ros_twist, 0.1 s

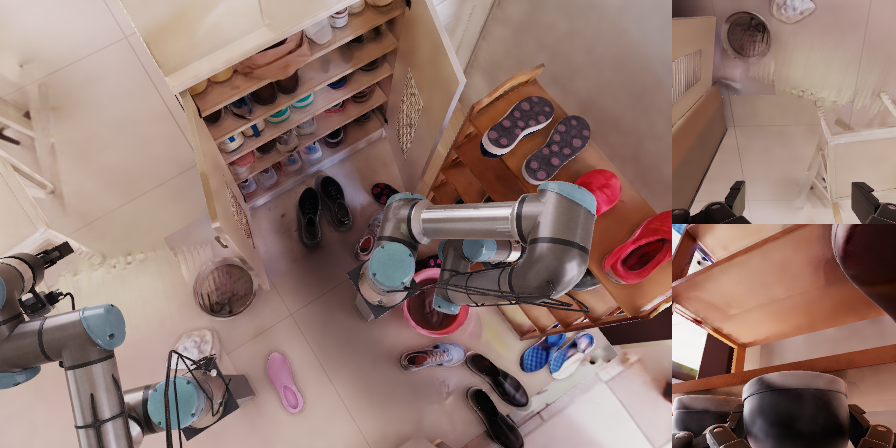R -186 -764 613, -37 -78 -50, 91 -42 0, 81. L 379 356 986, 47 -1 -88, 2 100 0, 87. Camera -148 -45 1979, 25 -16 -95, -53 -85 0

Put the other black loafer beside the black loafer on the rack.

right_twist: {linear: {x: 0.000, y: 0.000, z: 0.000}, angular: {x: 0.00, y: 0.00, z: 0.00}}
right_gripper: {position: 0.046}
left_twist: {linear: {x: 0.000, y: 0.000, z: 0.000}, angular: {x: 0.00, y: 0.00, z: 0.00}}
left_gripper: {position: 0.087}
